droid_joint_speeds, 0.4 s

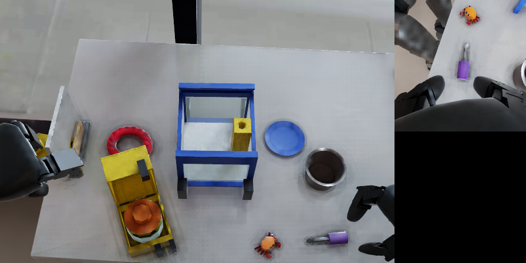R joints -8 -80 49 3 13 -9 -15, 235 -241 47, -11 53 -84, 98 22 1, 37, tips -16 62 129, -18 106 123, -50 42 51. L joints -15 80 -14 10 33 -58 27, 259 194 183, 36 -34 -87, 22 -87 43, 45, tips -3 48 123, 0 104 125, 41 35 57. Camera 6 4 773, 49 1 -87, 1 -100 -1

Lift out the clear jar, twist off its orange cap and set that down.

[-0.06, -0.25, -0.04, -0.72, -0.22, 0.36, -0.15, 0.47, -0.002, -0.011, 0.001, -0.003, 0.011, 0.002, 0.000, 0.000, 0.000, 0.02, 0.00, 0.00, -0.01, 0.00, 0.02, 0.00, 0.50, 0.000, 0.000, 0.000, 0.000, 0.000, 0.000, 0.000, 0.000, 0.000]
